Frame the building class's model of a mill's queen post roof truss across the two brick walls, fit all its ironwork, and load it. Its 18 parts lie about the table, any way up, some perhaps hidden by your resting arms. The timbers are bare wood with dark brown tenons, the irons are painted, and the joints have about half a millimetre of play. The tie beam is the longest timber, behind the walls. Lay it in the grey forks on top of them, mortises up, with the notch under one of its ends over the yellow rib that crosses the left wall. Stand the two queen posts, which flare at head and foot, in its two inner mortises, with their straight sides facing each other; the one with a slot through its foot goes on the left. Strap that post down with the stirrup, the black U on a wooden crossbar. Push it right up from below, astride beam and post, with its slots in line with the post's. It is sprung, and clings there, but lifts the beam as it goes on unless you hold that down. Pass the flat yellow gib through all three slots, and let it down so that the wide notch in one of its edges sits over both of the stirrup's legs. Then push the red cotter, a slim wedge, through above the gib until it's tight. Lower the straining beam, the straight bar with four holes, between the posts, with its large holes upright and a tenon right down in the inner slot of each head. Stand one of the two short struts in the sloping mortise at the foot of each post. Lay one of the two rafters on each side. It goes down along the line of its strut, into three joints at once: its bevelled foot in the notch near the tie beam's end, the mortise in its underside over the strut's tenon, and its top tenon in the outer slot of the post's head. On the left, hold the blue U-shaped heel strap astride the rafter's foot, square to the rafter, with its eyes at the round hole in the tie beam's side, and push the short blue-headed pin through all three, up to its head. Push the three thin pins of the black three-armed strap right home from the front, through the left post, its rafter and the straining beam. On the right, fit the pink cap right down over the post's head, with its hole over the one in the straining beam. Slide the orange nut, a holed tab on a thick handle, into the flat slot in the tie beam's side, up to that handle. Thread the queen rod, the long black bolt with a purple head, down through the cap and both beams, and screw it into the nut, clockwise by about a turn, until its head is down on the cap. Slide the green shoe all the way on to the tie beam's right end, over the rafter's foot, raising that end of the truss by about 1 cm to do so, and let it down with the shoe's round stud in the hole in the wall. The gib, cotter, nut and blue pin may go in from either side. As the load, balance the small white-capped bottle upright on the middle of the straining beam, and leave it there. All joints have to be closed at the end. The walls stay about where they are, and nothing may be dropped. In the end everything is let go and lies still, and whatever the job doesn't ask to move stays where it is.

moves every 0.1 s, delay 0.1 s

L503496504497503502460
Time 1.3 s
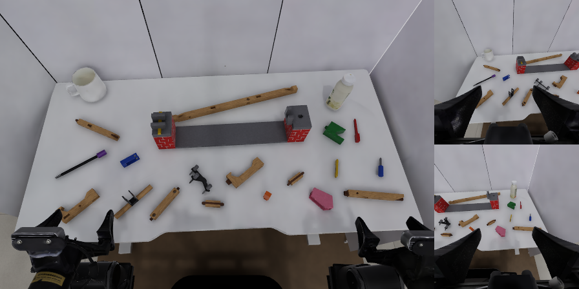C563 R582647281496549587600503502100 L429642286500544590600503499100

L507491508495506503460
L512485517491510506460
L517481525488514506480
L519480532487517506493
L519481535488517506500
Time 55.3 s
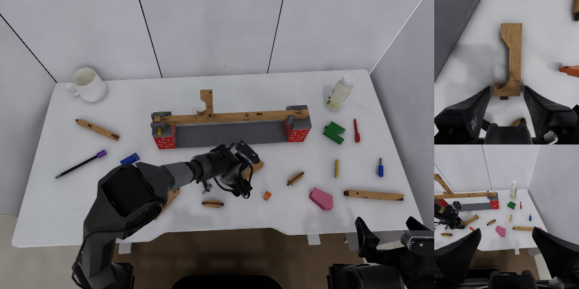C563 R582647281496549587600503502100 L510708323515598513564500423064

hold
hold
L500499500500500500460
L500499500500500500460
L500499500500500500460
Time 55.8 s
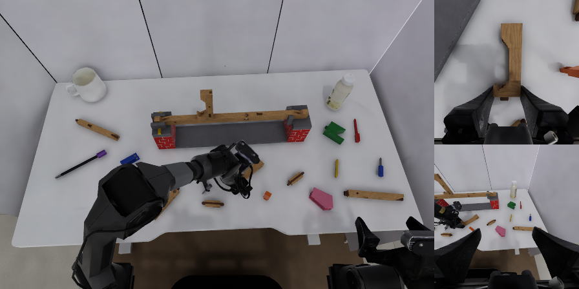C563 R582647281496549587600503502100 L510708323516598513564500423048

L500499500500500500460
L500499500500500500460
L500499500500500500460
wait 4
L501493500
L501487499
L501473501503502499490
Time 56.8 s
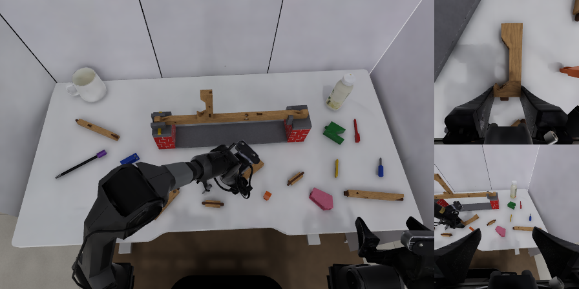C563 R582647281496549587600503502100 L511708323516598513564500423047

L501460503506503499490
L500454504508504499490
L500453505511505498490
L501453504514506497490
L501459503514506497490
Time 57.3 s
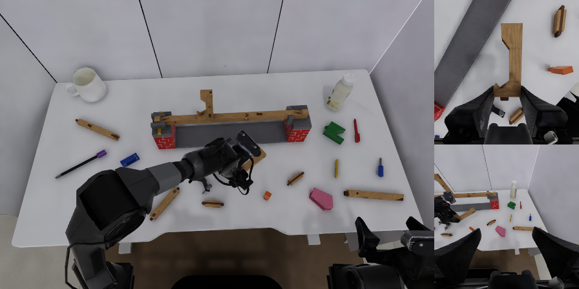C563 R582647281496549587600503502100 L510692326518596522561506421047

L500460501514506497490
L501459501516507497490
L502464501514506497490
L503462500515507495490
L503459500516507494490
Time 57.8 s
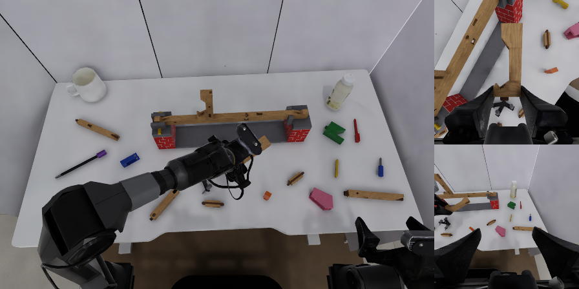C563 R582647281496549587600503502100 L510676327524589539555521419047

L503465499513506495490
L503463498514507494490
L503460496516508494490
L503467496513507495490
L503463495514507494490
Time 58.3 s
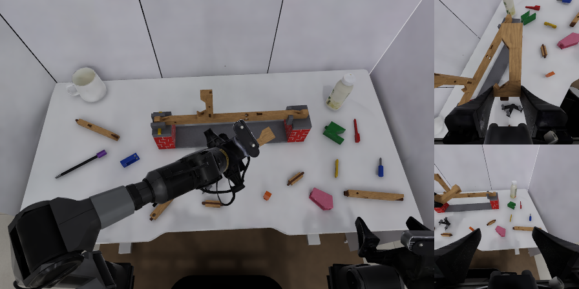C563 R582647281496549587600503502100 L509661328533578553550533420047

L502460493515508493490
L503467492513507494490
R494499500498499504460 L503464491514508493490
R488498501497497507460 L502461490515509493490
R488497501497497507462 L502468491512508494490
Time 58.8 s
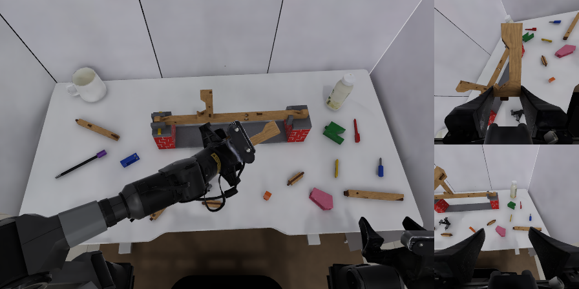C563 R582647281496550587600504503075 L509647326543564563546545423047

R480495501495496512481 L502465490513509493490
R473492501493495516493 L501462488515510492490
R478493501494496514500 L502470489512508493490
R475492501493495515500 L501468489513509493490
R472491501491495517500 L500465487514511492490
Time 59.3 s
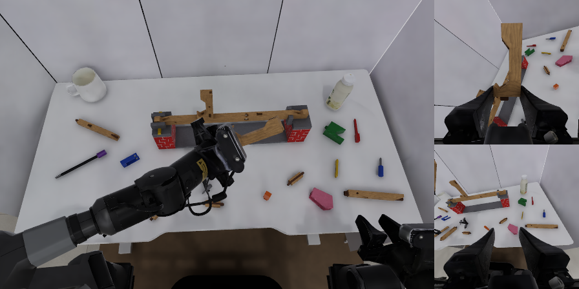C563 R574645282482553583598521507047 L508633323555548568542555428047

R466488500489494520500 L498460485517513492490
R464486500489493522500 L497459484518514491490
R464484500488493522500 L497462483518514492490
R464483500488494521500 L496466482518515493490
R465480500488494521500 L496471481518515495490
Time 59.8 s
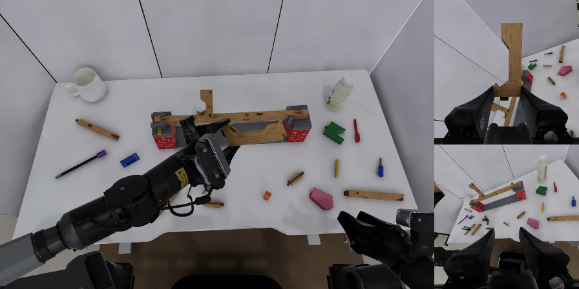C563 R561640282461556573587548510047 L507618317571525566536567435047

R465479500488494521500 L496475481518516496490
R466479501487494521500 L496481480517517498490
R466478500486494521500 L495486479517518499490
R468477501486494520500 L494492479517518501490
R468476502486494520500 L494496480516519501490
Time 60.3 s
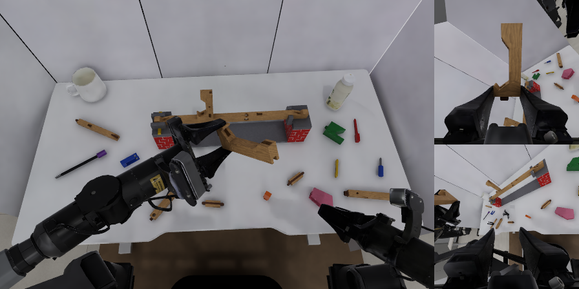C563 R548632283440553560569572506047 L504609310585508553526580447047

R469475503485494520500 L493501482513517502490
R469474503485494520500 L493503483511516502490
R470472505486495520500 L493504487508513501490
R471471506486495519500 L494503489506510500490
R471471508485495519500 L496501492504506500490
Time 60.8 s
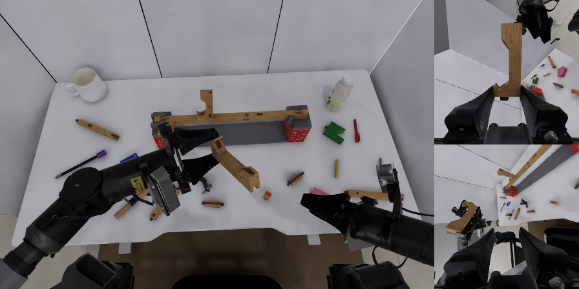C563 R536622284423545544548588494047 L500610305594503535514589456047

R472471509484495519500 L499500495501504500490
R472472510484495519500 L500500497
R472472511484495519500
R470473512483495518500
R471476513484495516500
